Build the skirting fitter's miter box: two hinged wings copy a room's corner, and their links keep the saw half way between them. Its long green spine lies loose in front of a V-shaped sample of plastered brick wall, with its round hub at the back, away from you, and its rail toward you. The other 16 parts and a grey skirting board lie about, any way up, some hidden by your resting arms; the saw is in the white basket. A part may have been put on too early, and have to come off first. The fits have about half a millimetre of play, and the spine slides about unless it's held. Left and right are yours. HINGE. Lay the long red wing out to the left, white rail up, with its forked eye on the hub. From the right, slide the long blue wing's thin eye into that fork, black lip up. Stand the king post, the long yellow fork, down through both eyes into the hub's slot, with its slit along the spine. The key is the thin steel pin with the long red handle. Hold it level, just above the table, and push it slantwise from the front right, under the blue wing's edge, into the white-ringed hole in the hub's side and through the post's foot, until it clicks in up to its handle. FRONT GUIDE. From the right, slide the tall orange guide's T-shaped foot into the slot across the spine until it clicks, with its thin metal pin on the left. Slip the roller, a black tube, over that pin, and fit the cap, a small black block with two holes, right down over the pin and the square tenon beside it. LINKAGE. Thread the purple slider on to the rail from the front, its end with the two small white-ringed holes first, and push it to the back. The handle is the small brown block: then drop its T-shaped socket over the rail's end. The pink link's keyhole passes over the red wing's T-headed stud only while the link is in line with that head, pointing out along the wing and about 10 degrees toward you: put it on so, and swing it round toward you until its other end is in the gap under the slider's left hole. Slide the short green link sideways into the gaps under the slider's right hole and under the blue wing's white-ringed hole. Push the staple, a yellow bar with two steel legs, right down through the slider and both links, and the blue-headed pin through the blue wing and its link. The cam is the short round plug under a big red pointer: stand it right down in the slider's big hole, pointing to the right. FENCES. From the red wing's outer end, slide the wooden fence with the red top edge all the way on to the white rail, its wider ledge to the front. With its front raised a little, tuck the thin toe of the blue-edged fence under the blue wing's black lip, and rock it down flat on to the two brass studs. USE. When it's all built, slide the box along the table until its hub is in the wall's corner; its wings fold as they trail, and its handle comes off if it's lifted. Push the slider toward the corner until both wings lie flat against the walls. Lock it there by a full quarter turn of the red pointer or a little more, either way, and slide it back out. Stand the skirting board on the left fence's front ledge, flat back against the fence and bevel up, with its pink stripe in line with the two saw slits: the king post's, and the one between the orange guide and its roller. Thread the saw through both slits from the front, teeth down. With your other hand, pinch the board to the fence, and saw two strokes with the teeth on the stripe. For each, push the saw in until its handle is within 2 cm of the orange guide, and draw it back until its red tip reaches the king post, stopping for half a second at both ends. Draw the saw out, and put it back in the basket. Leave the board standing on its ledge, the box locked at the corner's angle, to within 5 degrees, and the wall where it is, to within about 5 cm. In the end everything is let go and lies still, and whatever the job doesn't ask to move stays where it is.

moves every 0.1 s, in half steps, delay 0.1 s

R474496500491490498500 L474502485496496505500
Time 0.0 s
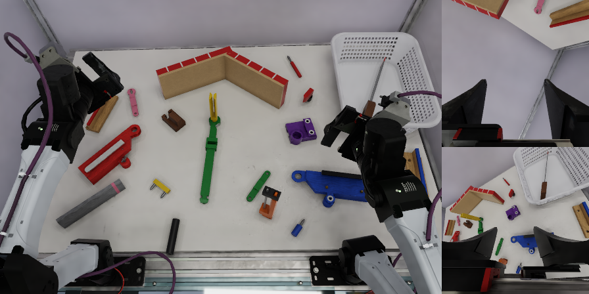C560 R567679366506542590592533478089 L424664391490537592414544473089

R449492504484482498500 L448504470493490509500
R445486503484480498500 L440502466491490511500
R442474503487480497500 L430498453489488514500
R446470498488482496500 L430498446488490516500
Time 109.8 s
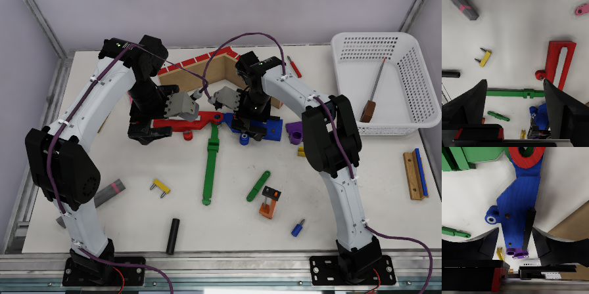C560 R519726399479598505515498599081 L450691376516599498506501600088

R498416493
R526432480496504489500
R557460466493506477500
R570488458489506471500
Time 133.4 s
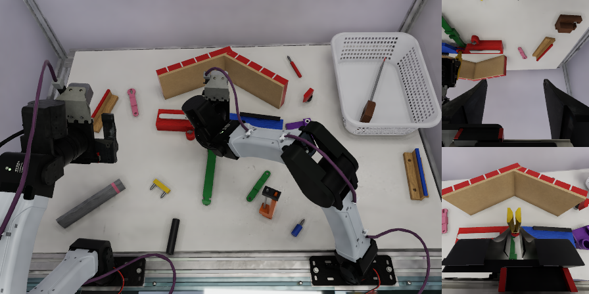C560 R493706408509533594600499491019 L426670355506566575400501507088

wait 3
R497500500500498503490
R496498499501498506490
R493500499501496506490
R490500500501496506490
R488502499501496506490
R486502499501496506490
R486504499501496506490
R484506498501496506490
R486508499501496506490
R486510499501496506490
R487512500501496506490
R488516499
R488516499
R488516499
R488516499
R488516499
R488516499
R488514499
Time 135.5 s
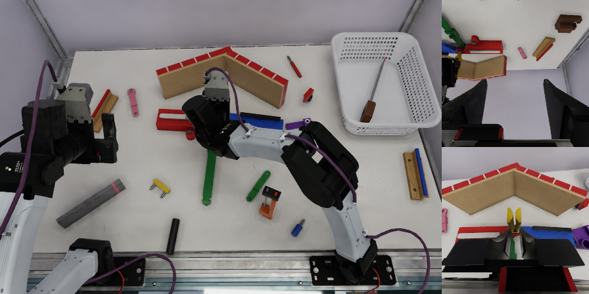C560 R493706408509533594600499490019 L426670355506566575400501507088

R488514499
R489508501
R489508501
R489508501
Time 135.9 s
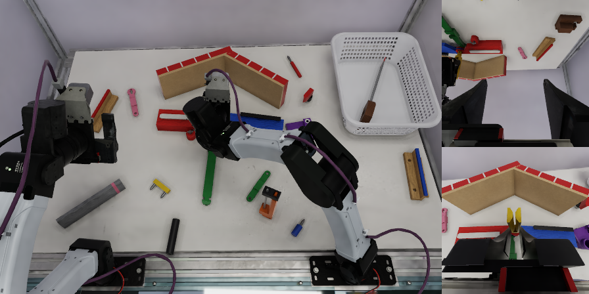C560 R493707407509533594600500491019 L426670355506566575400501507088

R490506500
R490504500
R492500501
R492490501
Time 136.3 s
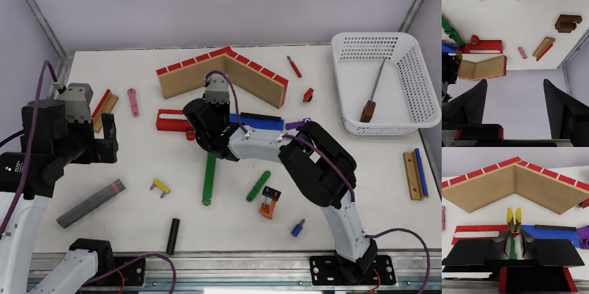C560 R492709407509534594600499491019 L426670355506566575400501507088

R492490501
R492490501
R493490502
R495490504
R495490504
R496490502
R498490499
R501488496
R500488497
R498486496
R495488496
R494488495
R488488493500498503490
R483488492
R480488490
R479488488
R476488489
R471488488
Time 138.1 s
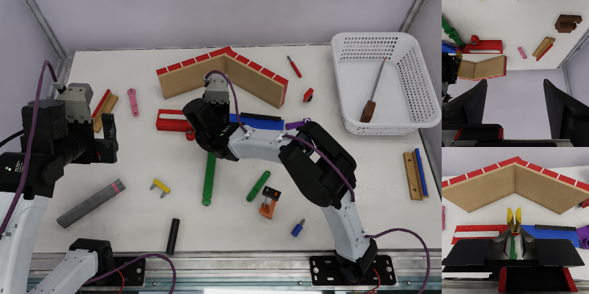C560 R492709407509534594600498491019 L426670355506566575400501507088

R473488489
R476488489502498507490
R477488490502500507490
R479488491502500507490
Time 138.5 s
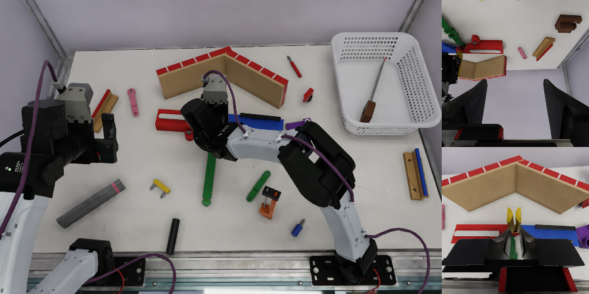C560 R492709407509535593600497492019 L426670355506566575400501507088

R479488491502500507490
R479488491502498507490
R481488493504498505490
R484488498504498505490
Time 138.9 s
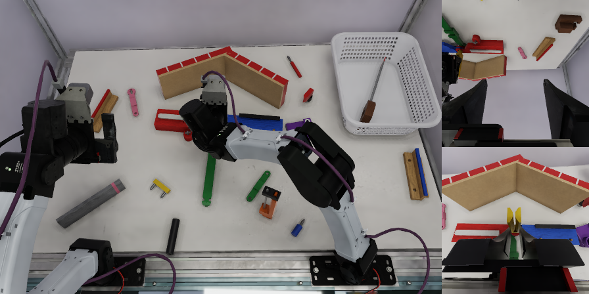C560 R491709406509535593600498492019 L426670355506566575400501507088

R489488501504500505490
R494488505504500505490
R498488506504502505490
R498490506
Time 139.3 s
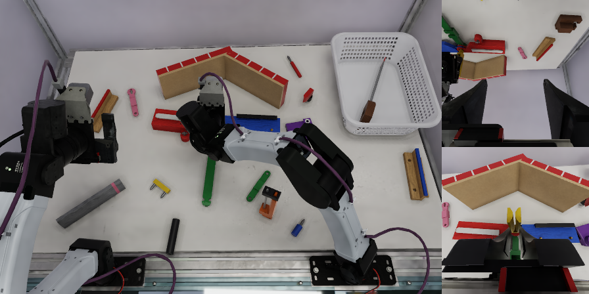C560 R489709405508535593600498493019 L426670355506566575400501507088

R498490506
R498490506
R499492504
R501492506
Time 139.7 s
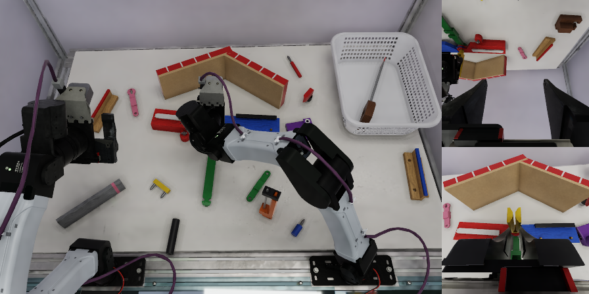C560 R489709405507535593600500492019 L426670355506566575400501507088

R502494504
R500494503
R502494504
R500494503
R502496504
R503496502
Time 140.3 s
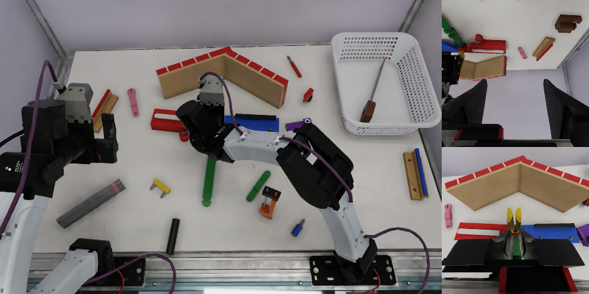C560 R489708405507534594600500492019 L426670355506566575400501507088

R502498501
R503498502
hold
R503498502
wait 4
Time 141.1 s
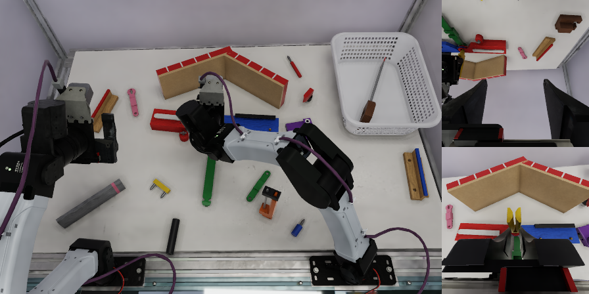C560 R488708405507534594600501492019 L426670355506566575400501507088

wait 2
R503500500
R502500497502502497490
R504502498
R507502498
R510506497
R512512497
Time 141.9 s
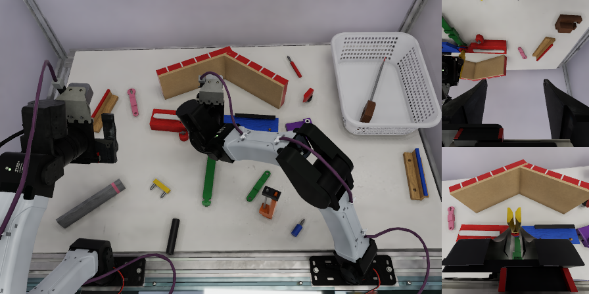C560 R488707406507533594600502492019 L426670355506566575400501507088

R514516495496502495490
R515518494496502495490
R513522493495500494490
R512524491495500494490
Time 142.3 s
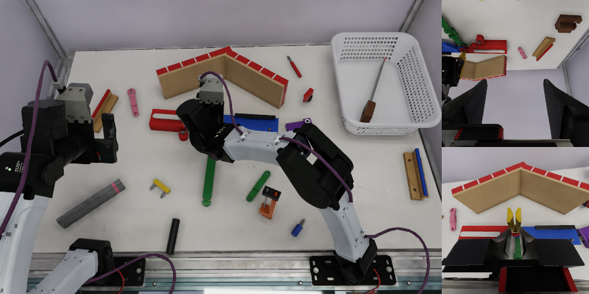C560 R488706406507531595600503492019 L426670355506566575400501507088

R512526491495500494490
R513530490495500494490
R513536490493500492490
R513540490493500492490
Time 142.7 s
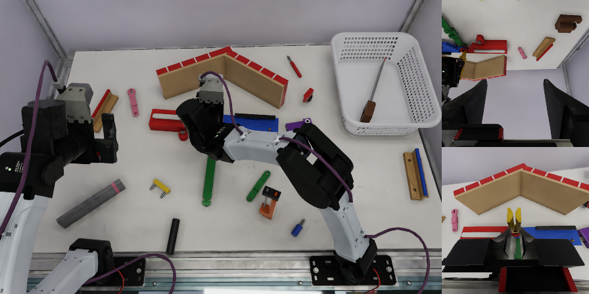C560 R487706407507531595600504492019 L426670355506566575400501507088

R514542488493500489490
R515544487491500488490
R518546486490500487490
R520548487490500487490
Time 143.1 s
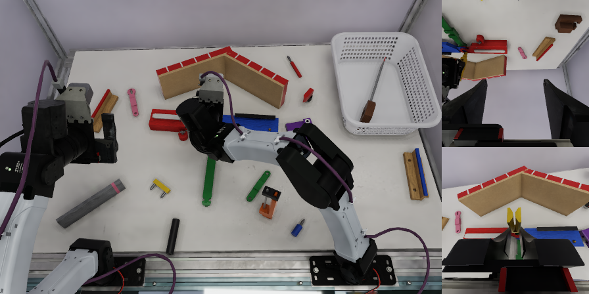C560 R487705407506529595599506492019 L426670355506566575400501507088

R520548487490500487490
R515544487490500487490
R515542487490500487490
R515542487490500487490
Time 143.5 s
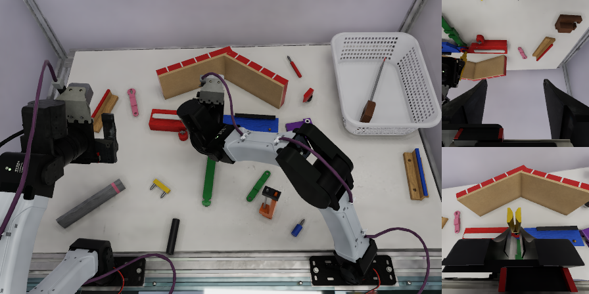C560 R487705407506529596599506492019 L426670355506566575400501507088

R514540488490500487490
R514540488490500487490
R511538489489498489490
R511538489489498489490
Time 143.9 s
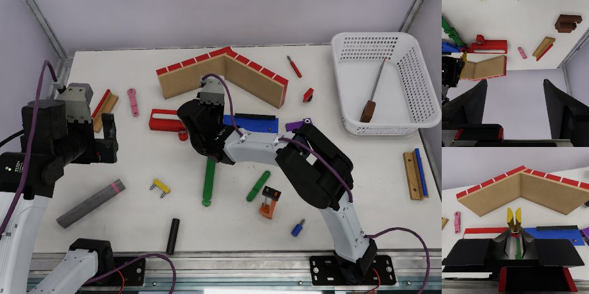C560 R487705407507528596599507491019 L426670355506566575400501507088

R511536489489498489490
R510536490488498486490
R509536489488496486490
R509536489488496486490
R509536489487498487490
R509536489487498487490
R509536489490498487490
R509536489488496486490
R507532491488496486490
R506528492488496486490
R503522492488496486490
R502518494488496486490
R499514494488496486490
R497510498488496486490
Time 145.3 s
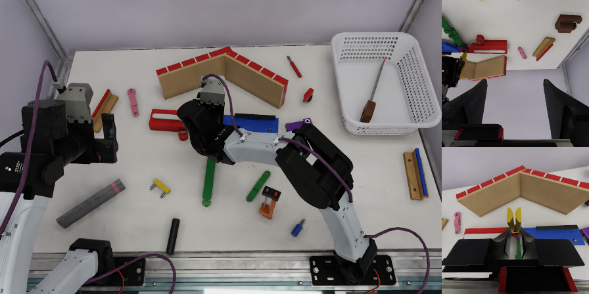C560 R488705407507528596599507490019 L426670355506566575400501507088

R494504498489496489490
R488490503492496494490
R486486505494496495490
R485482506495496496490
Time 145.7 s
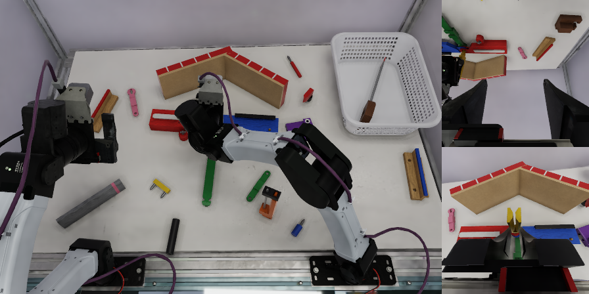C560 R488707406508531595600502490019 L426670355506566575400501507088

R483466509
R484456511
R485454509505498506490
R487450507505498506490
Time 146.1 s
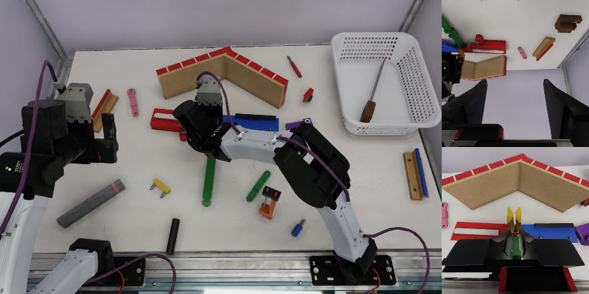C560 R488709405509536593600497491019 L426670355506566575400501507088

R488452506505498506490
R491452505505498506490
R491454505507500508490
R491456505507500508490
R491456505507500508490
R491456505507500508490
R491454505507500508490
R492456507507500508490
R492456507505500506490
R492456507505500506490
R491456505505500506490
R491458505507500508490
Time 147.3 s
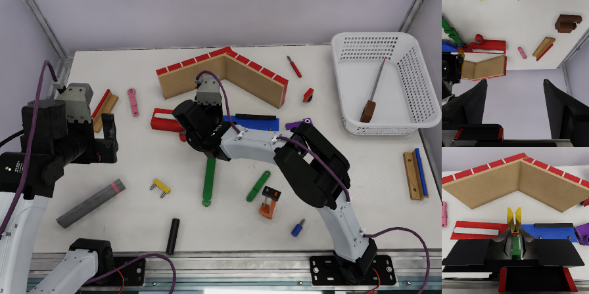C560 R488709405509536593600496492019 L426670355506566575400501507088

R491458508508500509490
R493460509510500510490
R493462509510500510490
R491468508508500509490
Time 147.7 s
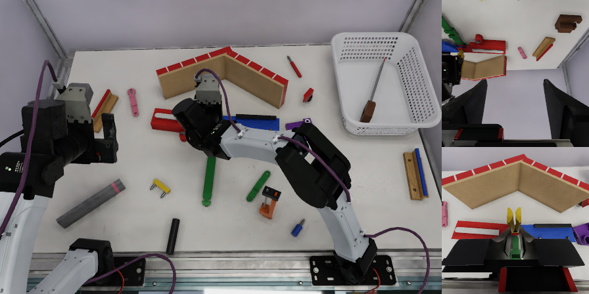C560 R488707405509537593600495492019 L426670355506566575400501507088

R489480507507500508490
R494490505505500506490
hold
R502504501
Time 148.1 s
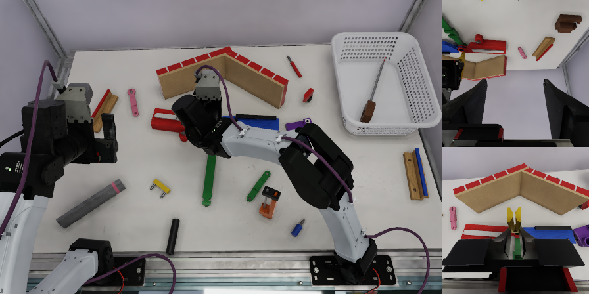C560 R487703406508534594600499492019 L426670355506566575400501507088

R501508498
R502510497
R505512496
R505512496
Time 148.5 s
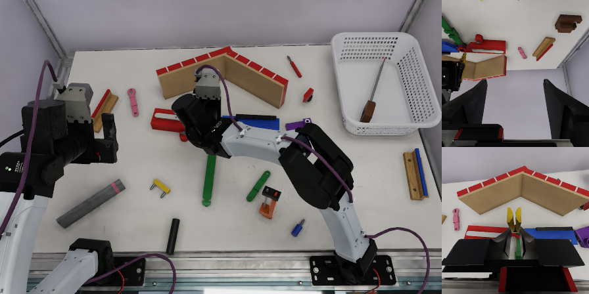C560 R486703406507533594600501492019 L426670355506566575400501507088

R505512496
R505512496
R505510496
R504508498
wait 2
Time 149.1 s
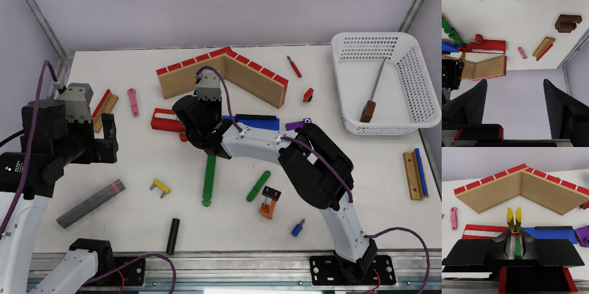C560 R487704406507534594600500492019 L426670355506566575400501507088

hold
R501498496
R505496491
R509496489
R511494489
R509492492
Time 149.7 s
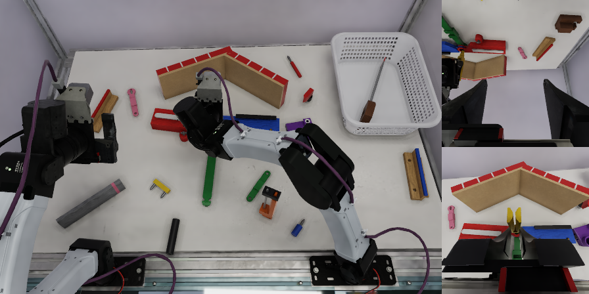C560 R488705405508534594600499492019 L426670355506566575400501507088

R506492495
R502494497
R500496500
R497494500
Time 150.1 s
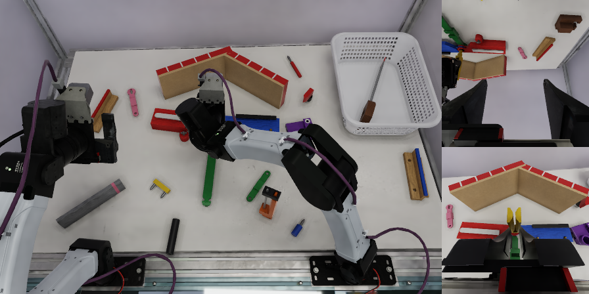C560 R489705404508535594600498492019 L426670355506566575400501507088

R497494500
R499494502
R500494500
R500496500
R500496500
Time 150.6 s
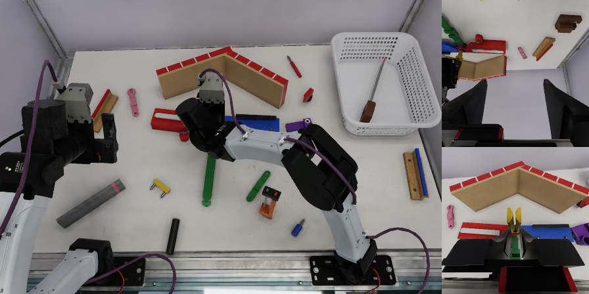C560 R489705404508534594600499492019 L426670355506566575400501507088

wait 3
R498500499
R498500499503500500490
hold
R498504499
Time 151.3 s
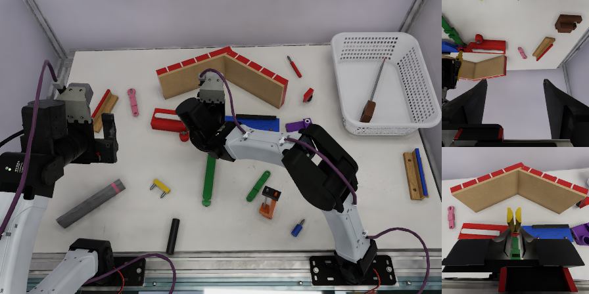C560 R489704404508533594600500492019 L426670355506566575400501507088

R497506498
R497508498
R497512498
R497514498
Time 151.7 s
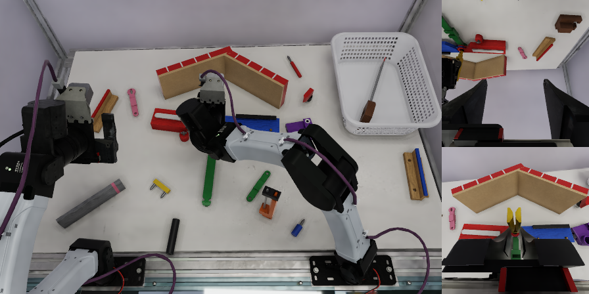C560 R489704404508532594600501491019 L426670355506566575400501507088

R498516499
R498518499
R498520499
R498522499
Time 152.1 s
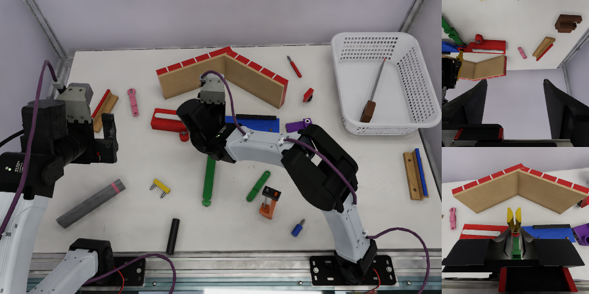C560 R489704405508532594600501491019 L426670355506566575400501507088

R498524499
R498526499
R498526499
R498526499496500495490
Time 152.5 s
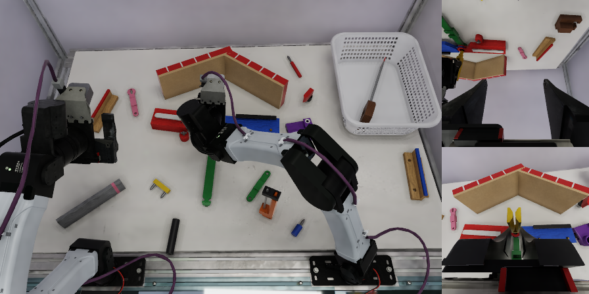C560 R489704405508531595600502491019 L426670355506566575400501507088

R500526497496500495490
R500526497496500495490
R500526497495498494490
R498526499496498495490
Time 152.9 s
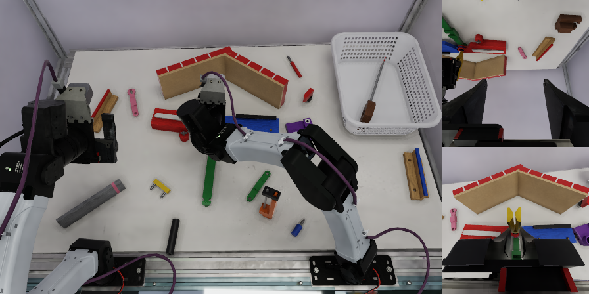C560 R489704405508531595600502491019 L426670355506566575400501507088

R498526499496498495490
R498526499496498495490
R498522499
R498512499
R500504500
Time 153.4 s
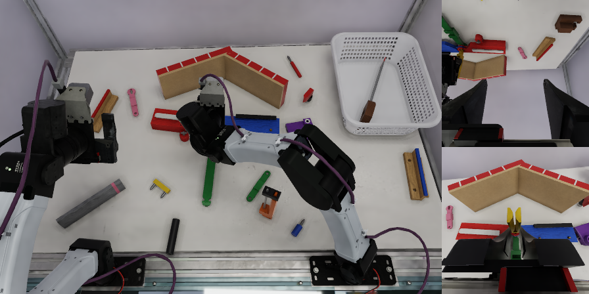C560 R489707404508532594600500491019 L426670355506566575400501507088

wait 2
R502500501
R502502501498500499490
R502502504
R504502505
R504504505
R502504507
R502504507
R501504506
R501504506
R500504503
R499504504
R500504503
hold
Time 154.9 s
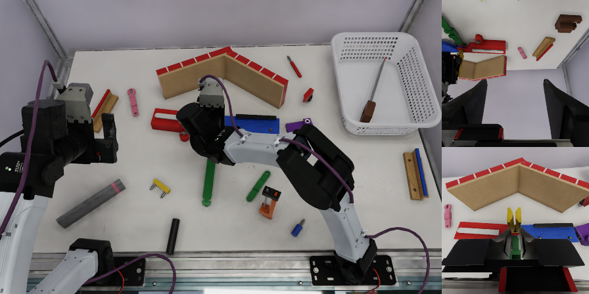C560 R489708404508532594600499492019 L426670355506566575400501507088

R500496503
R500494503
R500494503
R500494503
R500494503
R500494503
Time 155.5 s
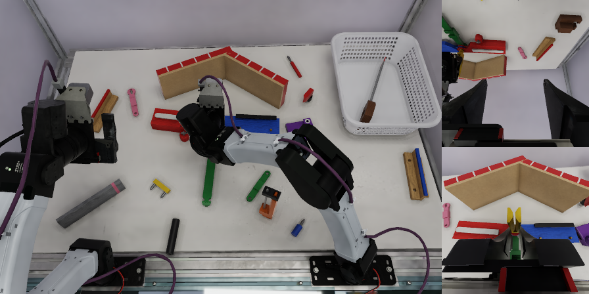C560 R489709404508533594600499492019 L426670355506566575400501507088

R500494503
R500494503
R500492497
R498490493499502502490
R499488494
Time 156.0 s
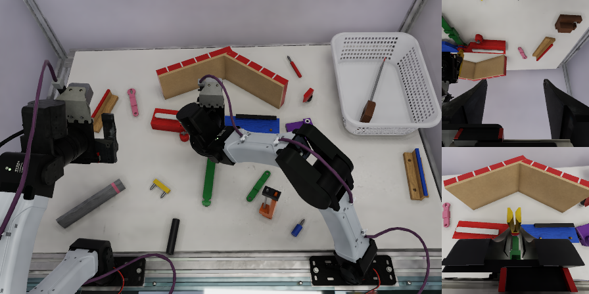C560 R489709404507533594600499493019 L426670355506566575400501507088

R501486498
R503488500
R503488502
R503488502
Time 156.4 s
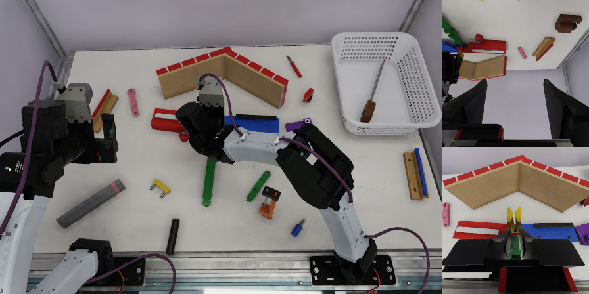C560 R489709404508534594600498492019 L426670355506566575400501507088

R504490505
R503490502
R503490502
R503490502
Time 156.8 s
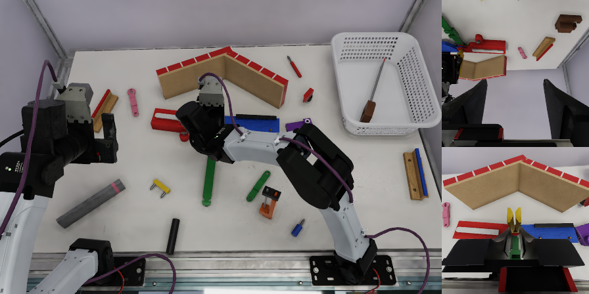C560 R489709405508535593600498493019 L426670355506566575400501507088

R503490502
R502490501
R502492501
R503492502
R502492501
R502492501
R502492501
R502492501
R502492501
R502492501
R502492501
R502492501
R502492501
R502492501
R503490502503502502490
R503490502
R505488504
R503490502
R502492501
R500496500
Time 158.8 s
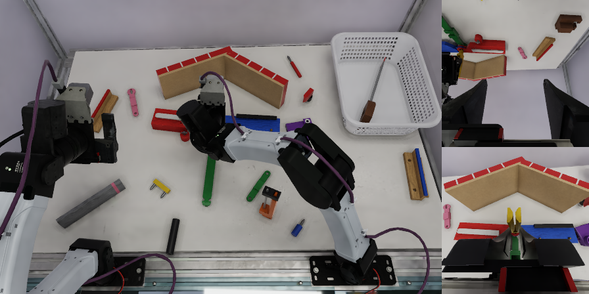C560 R489708405508534594600499492019 L426670355506566575400501507088

R497498498
R497500498
R495502496
R497500498
R497500498
R497502498
R497500498
R497502498
R495504496
R496504495
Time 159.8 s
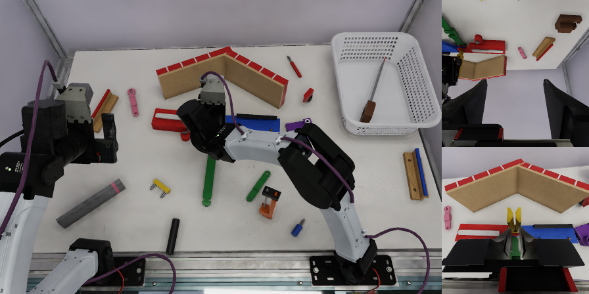C560 R490707405509533594600500491019 L426670355506566575400501507088

R496506495
R498506496
R500508497
R498508496
R500506497
R500506497
R498508496
R498508496
R498510496
R498512496
R498514496
R498516496
R498518496
R498522496
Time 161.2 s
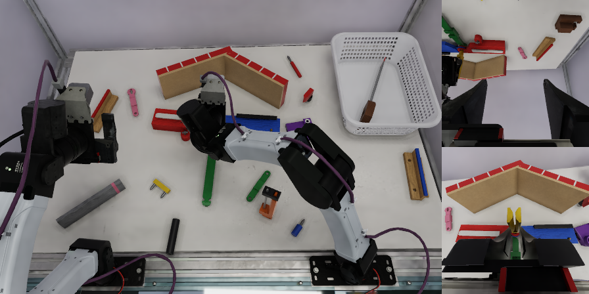C560 R490707406509533594600501490019 L426670355506566575400501507088

R498522496
R499524494
R499524494
R499524494495498496490
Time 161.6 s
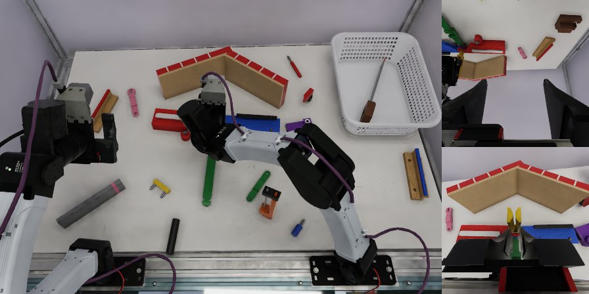C560 R490707406509532594600501490019 L426670355506566575400501507088

R498524496495498496490
R500524497495498496490
R498524496495498496490
R498524496495498496490
R500524497495498496490
R500522497495498496490
R500520497495498496490
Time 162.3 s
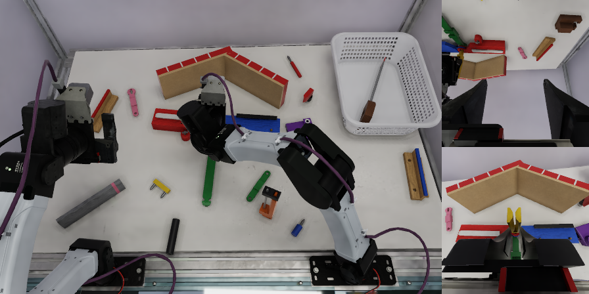C560 R490707405509532594600501490019 L426670355506566575400501507088

R500516497
R498506499
hold
hold
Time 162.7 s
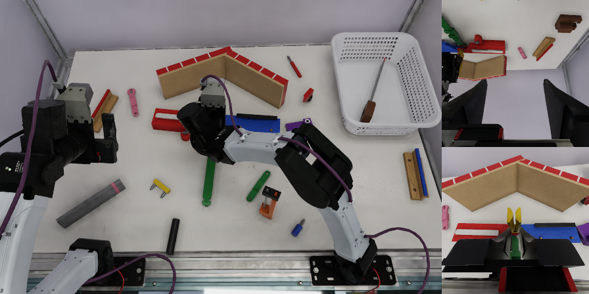C560 R490710405509533594600500490019 L426670355506566575400501507088

hold
R498504499
R498504499
R498508499
R500510500
R498514499
R500516500
R498518499
R498520499
R500520500
R500520500
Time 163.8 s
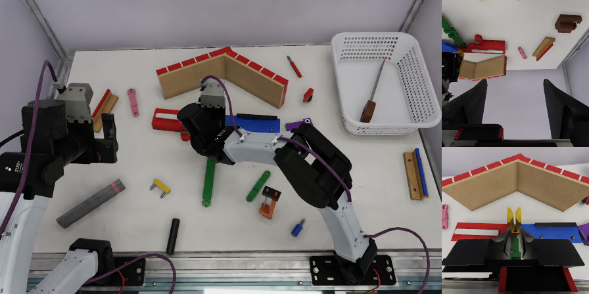C560 R490710405509533594600500491019 L426670355506566575400501507088

R500518500
R500512500
R500508500
R500504500
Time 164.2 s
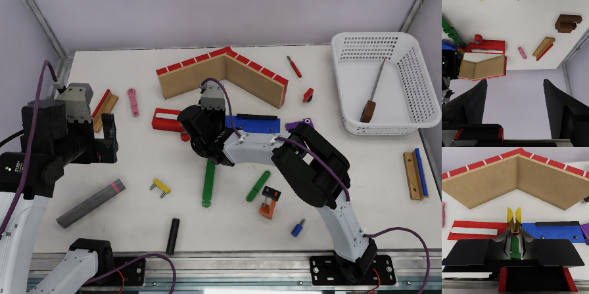C560 R490713405509534594600499491019 L426670355506566575400501507088

hold
hold
hold
hold
hold
